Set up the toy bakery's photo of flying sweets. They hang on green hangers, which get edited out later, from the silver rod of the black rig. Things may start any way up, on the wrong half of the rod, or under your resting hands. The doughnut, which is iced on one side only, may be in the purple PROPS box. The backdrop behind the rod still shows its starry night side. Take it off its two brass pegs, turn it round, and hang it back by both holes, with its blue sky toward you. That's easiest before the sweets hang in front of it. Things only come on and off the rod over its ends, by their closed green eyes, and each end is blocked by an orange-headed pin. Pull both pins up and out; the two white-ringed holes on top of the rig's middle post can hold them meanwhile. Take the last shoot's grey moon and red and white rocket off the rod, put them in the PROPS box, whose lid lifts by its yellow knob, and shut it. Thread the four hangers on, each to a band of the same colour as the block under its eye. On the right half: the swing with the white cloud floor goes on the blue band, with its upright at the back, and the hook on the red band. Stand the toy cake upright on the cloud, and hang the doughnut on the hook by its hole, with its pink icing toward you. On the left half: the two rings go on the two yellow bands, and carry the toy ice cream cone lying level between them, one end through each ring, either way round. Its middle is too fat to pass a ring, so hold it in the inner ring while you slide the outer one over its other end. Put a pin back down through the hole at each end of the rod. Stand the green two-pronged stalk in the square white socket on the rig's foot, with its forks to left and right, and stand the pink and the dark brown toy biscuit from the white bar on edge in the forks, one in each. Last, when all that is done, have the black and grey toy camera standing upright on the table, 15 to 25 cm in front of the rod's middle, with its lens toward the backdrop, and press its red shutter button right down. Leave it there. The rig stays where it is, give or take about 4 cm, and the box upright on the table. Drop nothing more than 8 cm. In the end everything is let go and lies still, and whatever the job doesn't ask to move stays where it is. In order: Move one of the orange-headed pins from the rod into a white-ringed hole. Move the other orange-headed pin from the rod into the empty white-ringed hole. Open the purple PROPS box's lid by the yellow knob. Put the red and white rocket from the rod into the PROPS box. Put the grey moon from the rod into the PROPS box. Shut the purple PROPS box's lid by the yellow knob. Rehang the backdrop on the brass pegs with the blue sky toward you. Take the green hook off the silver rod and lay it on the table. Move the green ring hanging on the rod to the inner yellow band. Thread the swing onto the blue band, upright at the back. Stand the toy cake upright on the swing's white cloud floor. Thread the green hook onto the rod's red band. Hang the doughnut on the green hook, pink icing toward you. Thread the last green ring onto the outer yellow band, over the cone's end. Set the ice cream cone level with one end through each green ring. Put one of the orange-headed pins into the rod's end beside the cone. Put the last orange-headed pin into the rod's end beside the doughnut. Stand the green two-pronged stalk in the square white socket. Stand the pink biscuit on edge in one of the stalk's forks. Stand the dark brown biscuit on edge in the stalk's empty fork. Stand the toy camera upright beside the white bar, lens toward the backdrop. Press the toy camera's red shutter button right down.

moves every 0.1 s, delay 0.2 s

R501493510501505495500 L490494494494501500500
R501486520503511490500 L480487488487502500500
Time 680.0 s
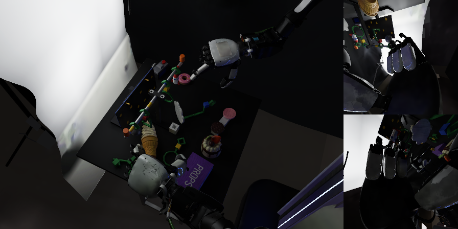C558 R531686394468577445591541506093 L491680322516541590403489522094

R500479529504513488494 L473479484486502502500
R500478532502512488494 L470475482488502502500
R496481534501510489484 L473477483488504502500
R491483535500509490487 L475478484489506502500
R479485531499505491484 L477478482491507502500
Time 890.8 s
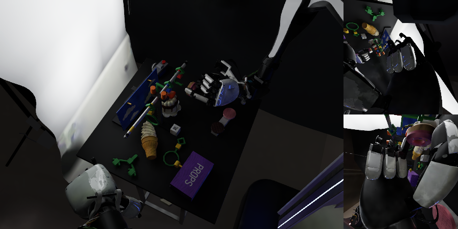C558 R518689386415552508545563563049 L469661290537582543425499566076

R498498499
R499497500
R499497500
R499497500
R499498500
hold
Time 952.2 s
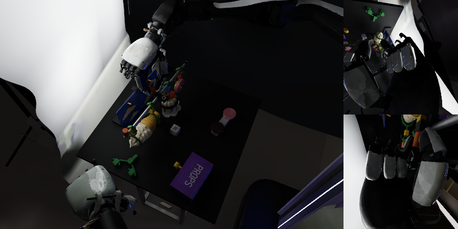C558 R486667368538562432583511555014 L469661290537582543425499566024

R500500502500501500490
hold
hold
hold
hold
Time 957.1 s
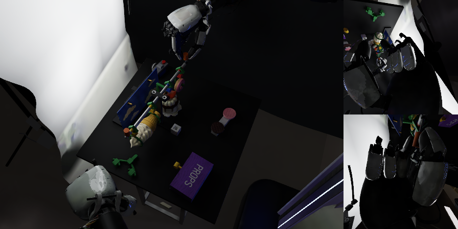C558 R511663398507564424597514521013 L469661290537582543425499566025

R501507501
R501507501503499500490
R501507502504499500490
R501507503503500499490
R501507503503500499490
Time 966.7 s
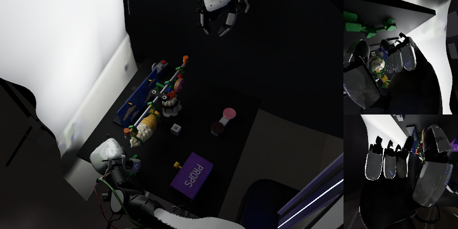C558 R536661425489582444598501481024 L467704331547571552425501566029

L501509501
L501508501
L502508501
L501508501
L501506501
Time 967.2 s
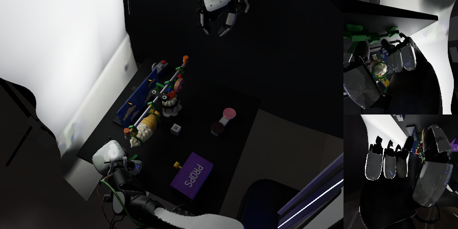C558 R536661425489582444598501481024 L467708331547571552425501567029

L501503501
hold
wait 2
L499501500
L499502500
L500502500500500500469
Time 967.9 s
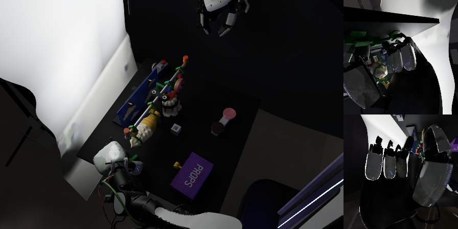C558 R536661425489582444598501481024 L468710331547571552425501567029

L501502500500501500469
L501501500500501500481
L500501500500500500489
L500501500499500500489
L500501500499500500489
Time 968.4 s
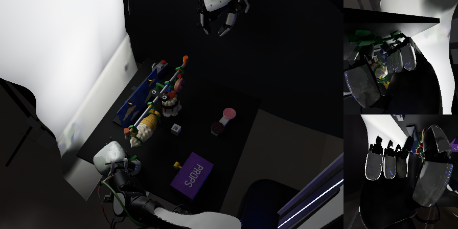C558 R536661425489582444598501481024 L467710332548571553426500567013

hold
hold
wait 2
L500494500
L499487499
L499483499
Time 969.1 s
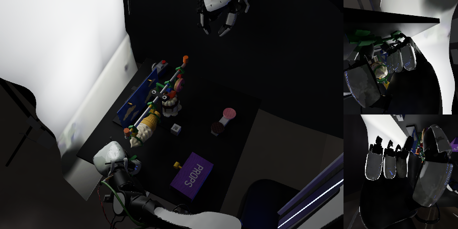C558 R536661425489582444598501481024 L467710332548571552426501567013

L497481498
L497486498
L498492498
L499496499
L499497500
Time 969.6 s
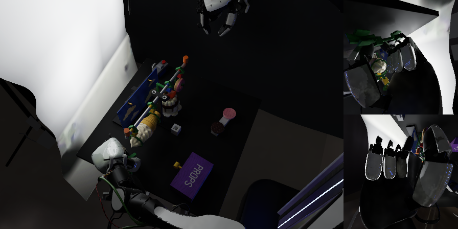C558 R536661425489582444598501481024 L467705332548571551426501567013

L499497500
L499497500
L499497499
L499498499
hold
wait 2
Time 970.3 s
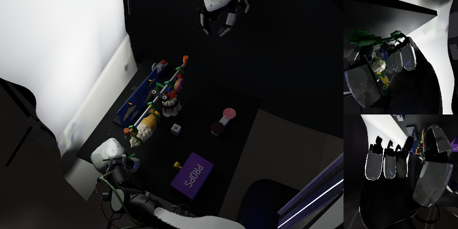C558 R536661425489582444598501481024 L467704331547572552426501567013

L502496486500503505490
L504492472500506509490
L504490463500506509490
L510488463498508511490
L519487468498510513490
L530486480498512513490
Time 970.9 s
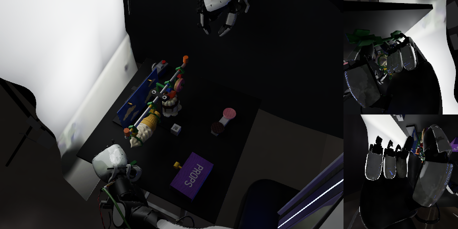C558 R536661425489582444598501481024 L469702322542577548432492573013

L535485488497512513490
L536482497496512513490
L536480502496512513490
L533481508496511514490
L531483512496511515490
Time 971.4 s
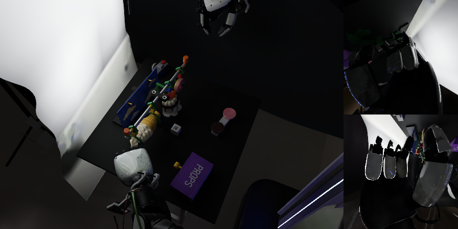C558 R536661425489582444598501481024 L482695316529589535453482586013

L528488516497511515490
L526491519498511514490
L523497523498510514490
L521500526499511514490
L519503528500512513490
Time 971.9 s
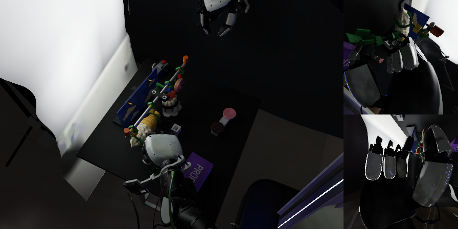C558 R536661425489582444598501481024 L493689323508596526476477594013

L517505530500512513490
L512506530499512514490
L510507529499512514490
L510507529500512514490
L511508529500512514490
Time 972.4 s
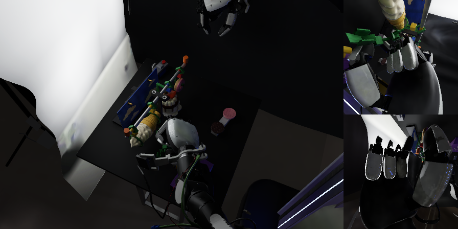C558 R536661425489582444598501481024 L499690335485596524502476597013

L511509527500512514490
L512510525500512514490
L511511524500512515490
L510511523500511514490
L508509515500507508490
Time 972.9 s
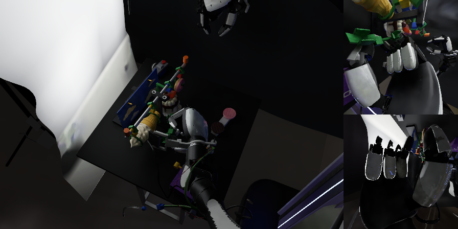C558 R536661425489582444598501481024 L502692347464589530528480594013

L506509512501506507490
L503509512501507509490
L503510511500506509490
L504507508500504505490
L504507507500503504490
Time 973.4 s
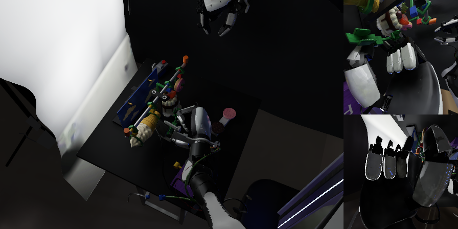C558 R536661425489582444598501481024 L503695353452580536542485589013

L502507506501504505490
L503508507501504505490
L502507507501504506490
L502507507500504506490
L503506505500503504490
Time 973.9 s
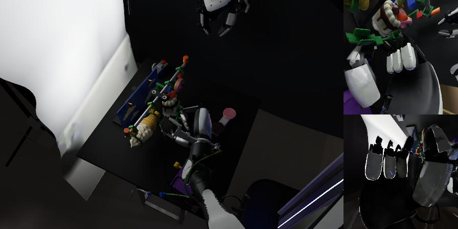C558 R536661425489582444598501481024 L504697357447574540549488586013

L502505502
L502504501
L501503500
L501502500
L501502500
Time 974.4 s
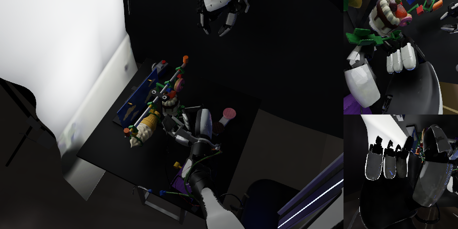C558 R536661425489582444598501481024 L504698358445572542552490585013

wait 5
L500502500
L500503500501501500490
L500505500
L500506500
L500507501
L501508501
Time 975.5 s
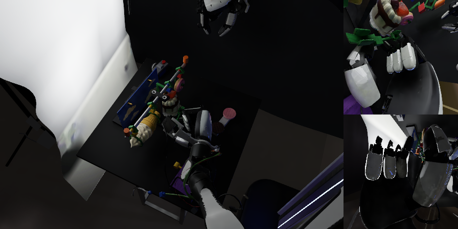C558 R536661425489582444598501481024 L504699358445571543553490584013

L501506501
L501506500
L500506500
L500505500
L500503501
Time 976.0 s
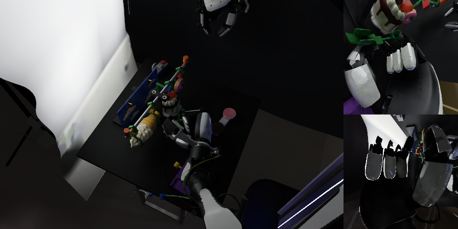C558 R536661425489582444598501481024 L505703358445571544554490584013

L501502501
L501502500
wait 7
L499501500498500498490
L497501499497500497490
L498501499497498497514
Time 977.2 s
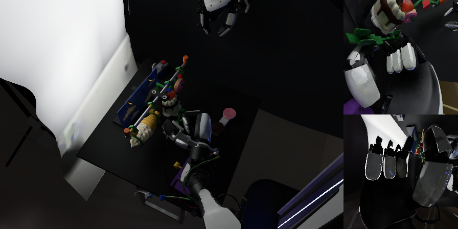C558 R536661425489582444598501481024 L504703359445571544554489584013

L499501499498497498500
L500501499498496498511
L499502498498495498507
L499502498498495498518
L499503498498495497517
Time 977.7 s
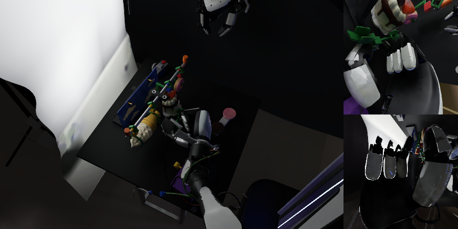C558 R536661425489582444598501481024 L505703359447574541551489586017

L507502491498497498514
L515502484497498499509
L521501482497498497507
L520492489500498496506
L517487498502495491505
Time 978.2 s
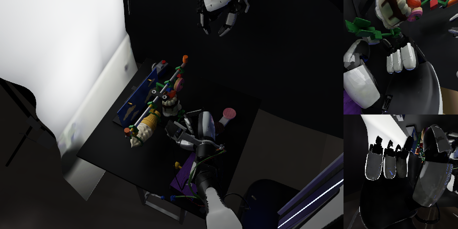C558 R536661425489582444598501481024 L509705356447578535545491589029

L515486504502492486505
L514485506502491484507
L513485506503492484507
L513487504503492484511
L513487504503491485510
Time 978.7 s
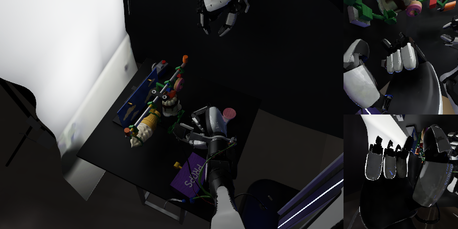C558 R536661425489582444598501481024 L518702356463588529531482593031

L515487506502491484512
L518486508502492484510
L517484509502492484512
L517484509502492484511
L516484509502492483513
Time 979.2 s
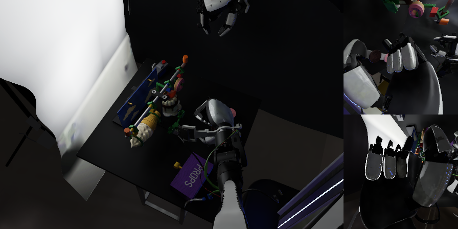C558 R536661425489582444598501481024 L526700357485595526512476596040

L516484509502492483511
L514486510501492484512
L515488511500492484510
L514492513500493483511
L514495515500493483509
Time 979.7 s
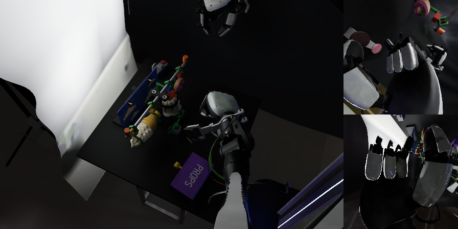C558 R536661425489582444598501481024 L535696360512596524490477597051

L512498516499493484507
L510499517498493484505
L504498512499496491500
L502498511500497492500
L501500510499496491500
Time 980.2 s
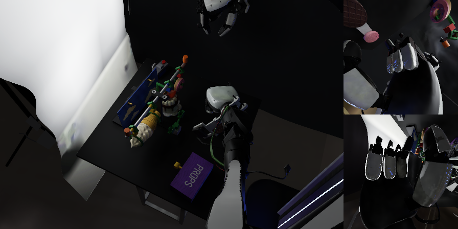C558 R536661425489582444598501481024 L545696366541588522473488596057

L500500510498496491500
L498499508500497495500
L497498507500498497500
L497499506499498497500
L498499507500497495500
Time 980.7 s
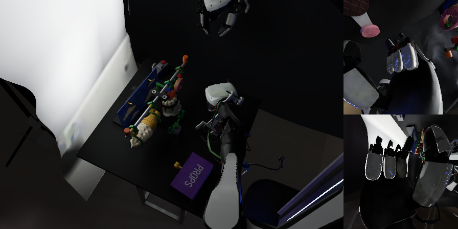C558 R536661425489582444598501481024 L548697370554582521469496595057

L498499508500497494500
L497500507499497495500
L496499505500498497500
L494497504
L492498502
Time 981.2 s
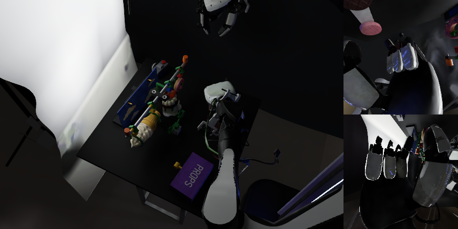C558 R536661425489582444598501481025 L551698372563575521466502594057

L492497501500498503500
L492497501500498503500
L494496502
L494498501
L496500500
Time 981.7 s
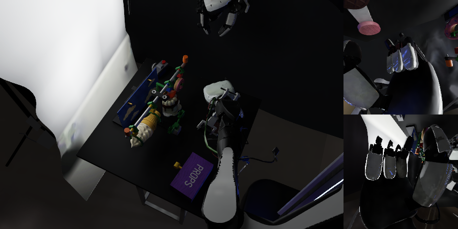C558 R536661425489582444598501481025 L550697373563575521466502594057

L497500499
L498500499
hold
hold
hold
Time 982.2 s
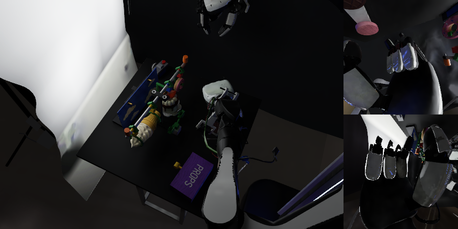C558 R536661425489582444598501481025 L549697373562576521465502594057

hold
L500508500
L500515500
L500519499
L500514499500500501500
L501511500
L501511500
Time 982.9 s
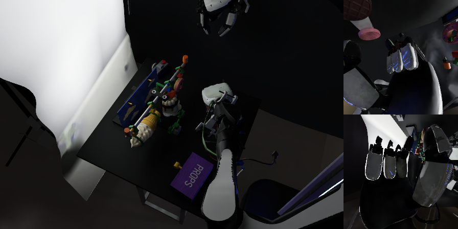C558 R536661425489582444598501481025 L549701373562576522465501594057

L502511500
L502510501
L503510501
L503510500
L502508500
